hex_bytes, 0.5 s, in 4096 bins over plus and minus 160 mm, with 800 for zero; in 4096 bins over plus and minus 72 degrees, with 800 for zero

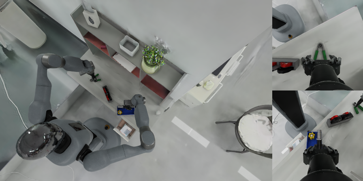R -93 1550 237, -38 93 -1, -5 -1 100, 22. L -404 1578 531, 0 100 -1, -42 1 91, 90. Camera 1611, 0 97 25, 100 0 0

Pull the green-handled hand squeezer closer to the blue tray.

7397FD88B800800800FFF8007FE8CD7FF7FD801828
